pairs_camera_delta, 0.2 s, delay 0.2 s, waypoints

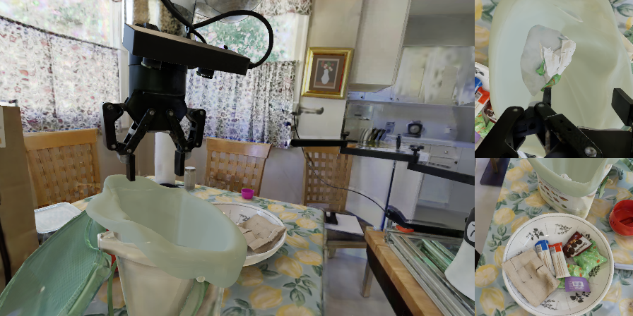R -119 23 364, -8 97 21, -80 6 -60, 68. Camera 408, 8 -97 -21

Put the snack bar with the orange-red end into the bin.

position x=+1 y=-3 z=+2 rotation rx=+0.1 ry=+0.1 rz=-0.2 grip=-1
